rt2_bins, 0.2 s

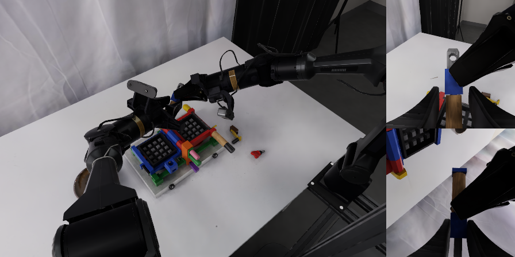R 390 -29 233, 57 72 -40, -17 58 80, 18. L 390 1 222, 30 -90 -32, -94 -34 7, 31. Camera 0 227 697, 49 -37 -79, -60 -80 0

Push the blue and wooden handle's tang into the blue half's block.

0 128 128 128 128 128 128 244 129 126 127 128 128 128 174
